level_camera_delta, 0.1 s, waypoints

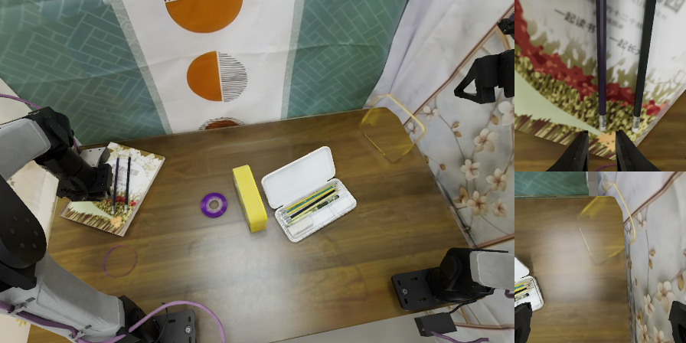R 397 342 346, -6 88 48, 99 -1 14, 90. L -369 601 254, 1 100 -2, 99 0 16, 18. Camera 665, 0 88 47, 100 0 0

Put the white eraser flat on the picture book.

R500500500 L534473501498501499501
